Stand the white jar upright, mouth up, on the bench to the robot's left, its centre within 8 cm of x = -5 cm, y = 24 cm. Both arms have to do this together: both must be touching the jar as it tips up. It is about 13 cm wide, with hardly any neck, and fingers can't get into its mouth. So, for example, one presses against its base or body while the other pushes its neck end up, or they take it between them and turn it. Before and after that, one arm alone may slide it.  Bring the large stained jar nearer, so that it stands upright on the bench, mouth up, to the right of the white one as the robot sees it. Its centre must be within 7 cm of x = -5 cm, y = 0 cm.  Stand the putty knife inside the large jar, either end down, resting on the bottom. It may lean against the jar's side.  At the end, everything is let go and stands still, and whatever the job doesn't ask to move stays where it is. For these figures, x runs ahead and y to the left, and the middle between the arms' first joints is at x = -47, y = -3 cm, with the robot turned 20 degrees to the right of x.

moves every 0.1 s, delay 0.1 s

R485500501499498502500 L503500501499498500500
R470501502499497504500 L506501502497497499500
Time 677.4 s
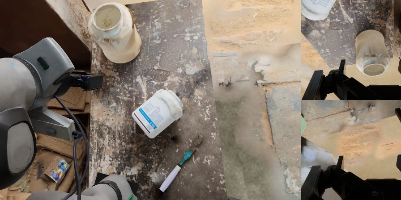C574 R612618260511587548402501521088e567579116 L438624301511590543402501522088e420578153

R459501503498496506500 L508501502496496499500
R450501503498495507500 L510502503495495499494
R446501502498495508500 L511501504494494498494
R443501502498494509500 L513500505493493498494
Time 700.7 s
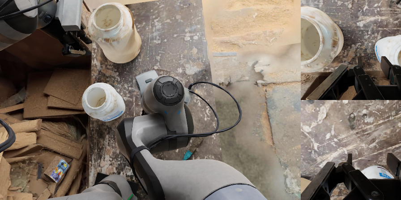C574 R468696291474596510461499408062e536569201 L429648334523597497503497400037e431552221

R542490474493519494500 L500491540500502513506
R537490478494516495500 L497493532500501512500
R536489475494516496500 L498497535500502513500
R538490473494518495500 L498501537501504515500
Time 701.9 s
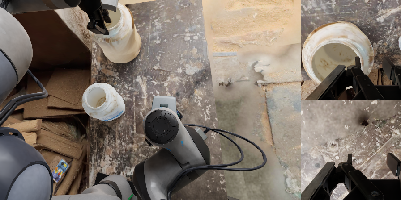C574 R486694269497599511420504440062e546560189 L439655354504600497488497401043e432556240

R535499447495531505500 L482493508504497507500
R532501446495531506500 L482494507503497507500
R528503447494531507500 L484495505503498506500
R525504448494531508500 L488497503502499505500
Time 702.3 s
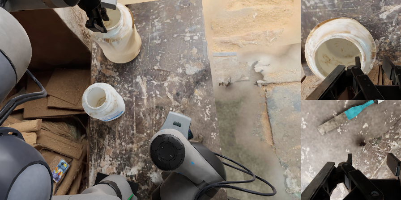C574 R492695257500599511406504465062e556556188 L436654355500600499490499400043e432556240

R521505451494531508500 L494498501
R518506453495531507500 L498499499
R513507454495531507500 L501499498
R510507457495531506500 L500499498
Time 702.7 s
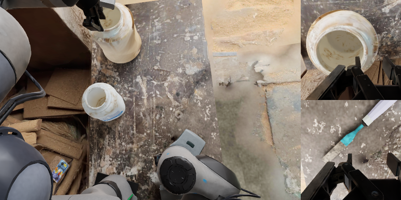C574 R494697246499599510400499493062e564554189 L435653356497600500491500400043e432556240

R508507463495531506500 L500499498
R508507468496531506500 L499499498
R506508473496531505500 L499499498
R505508475496531505500 L500500498
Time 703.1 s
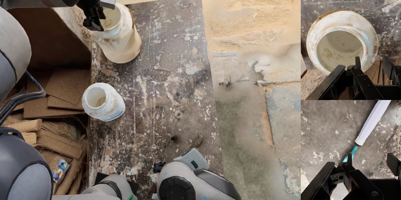C574 R492700237497600509402495522062e565554188 L435653356497600500491500400043e432556240

R502509479496531504500 L500500498
R502510483496530504500 L500501498
R503510488497525503500 L500501498
R504511493498520502500 L500501498
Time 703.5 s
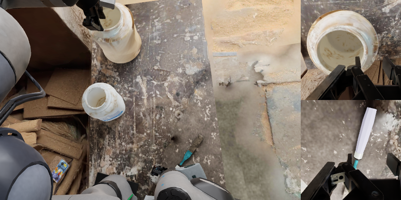C574 R489700232496600508411493545062e563554187 L435653356497600500491500400043e432556240

R505511495498516501500 L500501498
R504511496498514501500 L500501498
R503510496499513501500
R501510497499512500500
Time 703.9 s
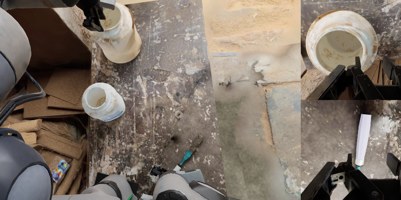C574 R488702230495600507416492554062e561554186 L435653356497600500491500400043e432556240

R501509498499512500500
R503507499499509500500
R505505501500508500500
R506504501500507500500
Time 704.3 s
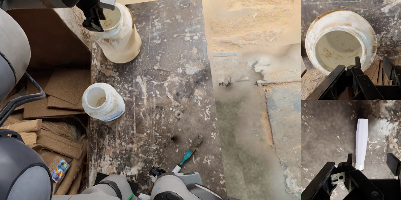C574 R487704229495600508419492558062e558555186 L435653355497600500491500400043e432556239

R507504500499506500500
R507503500499505500500
R507503500499504500500
R507503500499503500500
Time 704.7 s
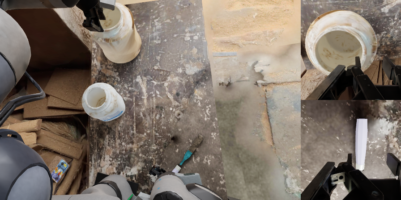C574 R487704229496600508421492561062e558555185 L435653355497600500491500400043e432556239

R506502500
R504501499
R502500498
R500500498
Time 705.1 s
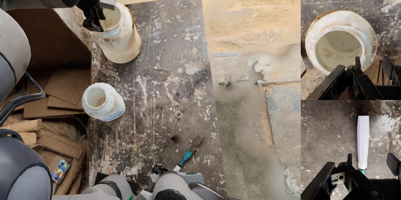C574 R488705230496600507422493563062e558555186 L435653355497600500491500400043e432556239

hold
hold
hold
hold
